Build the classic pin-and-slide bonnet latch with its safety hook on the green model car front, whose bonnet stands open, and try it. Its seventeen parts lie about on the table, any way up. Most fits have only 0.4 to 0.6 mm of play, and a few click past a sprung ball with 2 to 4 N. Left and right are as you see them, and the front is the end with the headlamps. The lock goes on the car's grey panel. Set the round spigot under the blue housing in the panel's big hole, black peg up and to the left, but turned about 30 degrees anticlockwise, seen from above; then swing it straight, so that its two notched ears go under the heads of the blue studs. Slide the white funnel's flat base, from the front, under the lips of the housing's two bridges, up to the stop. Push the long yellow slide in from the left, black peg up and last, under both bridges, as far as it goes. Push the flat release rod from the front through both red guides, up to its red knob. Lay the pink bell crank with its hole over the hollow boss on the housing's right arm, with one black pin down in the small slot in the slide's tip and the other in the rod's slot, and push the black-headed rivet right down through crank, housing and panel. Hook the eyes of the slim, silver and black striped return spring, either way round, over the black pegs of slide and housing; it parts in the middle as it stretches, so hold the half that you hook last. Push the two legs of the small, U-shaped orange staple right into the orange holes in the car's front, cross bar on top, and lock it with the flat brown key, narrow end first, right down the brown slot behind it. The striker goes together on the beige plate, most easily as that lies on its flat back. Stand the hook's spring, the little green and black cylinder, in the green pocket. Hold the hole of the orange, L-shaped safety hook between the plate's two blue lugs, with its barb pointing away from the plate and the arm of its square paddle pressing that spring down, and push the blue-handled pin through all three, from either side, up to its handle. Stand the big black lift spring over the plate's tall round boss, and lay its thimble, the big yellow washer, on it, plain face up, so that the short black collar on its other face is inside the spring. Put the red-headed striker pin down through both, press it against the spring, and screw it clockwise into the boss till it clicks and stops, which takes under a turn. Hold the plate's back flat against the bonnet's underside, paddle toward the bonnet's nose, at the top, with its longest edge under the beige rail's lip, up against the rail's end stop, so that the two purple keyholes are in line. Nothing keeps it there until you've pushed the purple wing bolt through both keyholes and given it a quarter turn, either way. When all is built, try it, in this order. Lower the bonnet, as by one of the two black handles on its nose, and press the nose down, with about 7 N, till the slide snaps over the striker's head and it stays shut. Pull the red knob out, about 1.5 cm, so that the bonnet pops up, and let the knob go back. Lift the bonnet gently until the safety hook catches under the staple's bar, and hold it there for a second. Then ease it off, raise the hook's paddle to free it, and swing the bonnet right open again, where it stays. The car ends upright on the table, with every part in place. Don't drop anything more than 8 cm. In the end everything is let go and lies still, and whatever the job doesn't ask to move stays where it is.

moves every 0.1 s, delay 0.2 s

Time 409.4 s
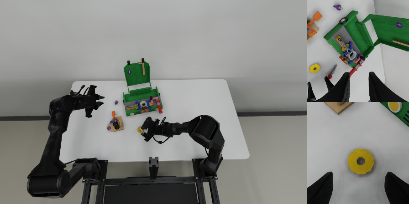C560 R487733337443577529548502588060 L438667354533577555524437574019

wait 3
R495506503501500501500
R491513505501499502500
R487515507502499503500
R486512508502499503500
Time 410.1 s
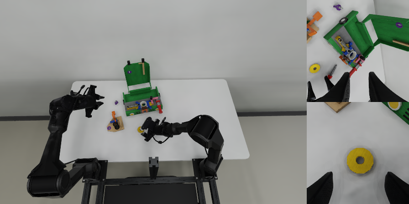C560 R487735337444578529548502588060 L438667354533577555524437574019

R487508508502499503500
R489505507
R490504506
R491503505
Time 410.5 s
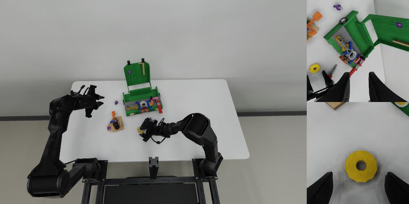C560 R484741339442576529547503588060 L438667354533577555524437574019

R492503505
R492503505
R491503504
R493500503
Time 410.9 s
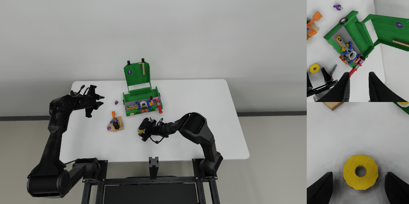C560 R482743340442576529547503588060 L438667354533577555524437574019

R495500502
R497500500
R497500500
R497500500501500500460
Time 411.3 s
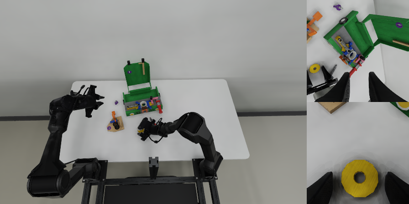C560 R481743341441575529547503588060 L438667354533577555524437574019

R498500500501500500460
R498500499501500500460
R499499499500500500460
R499500499500499500460
